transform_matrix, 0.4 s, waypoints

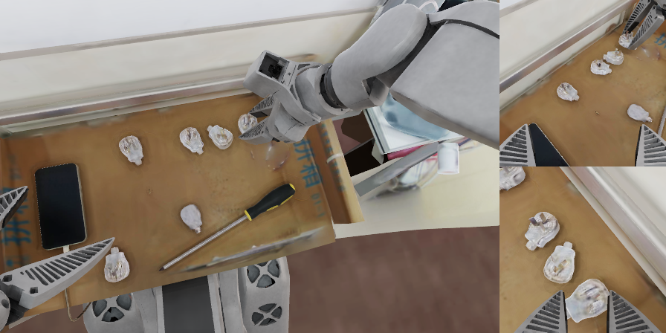R 637 -174 47, 18 29 -94, 86 -51 0, 47. L 492 125 174, 47 -39 -79, -65 -76 0, 119. Camera 444 -53 588, 20 -19 -96, -18 -97 15
right matrix: 0.482 0.858 0.178 0.637 0.807 -0.513 0.292 -0.174 0.342 0.003 -0.940 0.047; gripper: 0.047
left matrix: 0.601 -0.645 0.471 0.492 -0.512 -0.764 -0.393 0.125 0.614 -0.005 -0.789 0.174; gripper: 0.119

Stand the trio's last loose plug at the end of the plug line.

right matrix: 0.432 0.889 0.150 0.641 0.836 -0.457 0.303 -0.169 0.338 -0.006 -0.941 0.033; gripper: 0.043
left matrix: 0.598 -0.641 0.480 0.492 -0.505 -0.767 -0.395 0.125 0.622 -0.006 -0.783 0.175
